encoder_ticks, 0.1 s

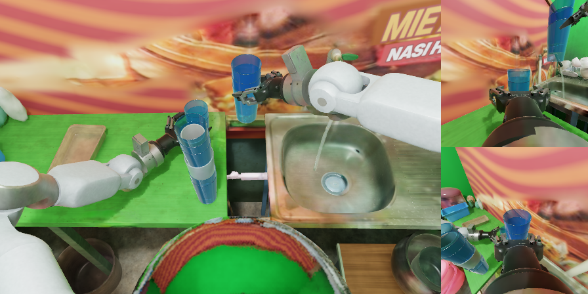R joints -131 -52 91 98 111 -20 6, 633 -2 297, 59 58 -56, 70 -72 0, 72. L joints 166 45 -78 -73 -98 -41 13, 691 137 103, 74 -67 -9, -67 -74 0, 101. Camera -7 -1 936, 57 7 -82, 3 -100 -6
558,1457,3082,3160,3316,1817,2117,72,3937,2555,1161,1222,929,1579,2198,101

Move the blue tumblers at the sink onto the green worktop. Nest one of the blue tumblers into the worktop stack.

556,1431,3081,3140,3322,1826,2111,55,3937,2555,1161,1222,929,1579,2197,102
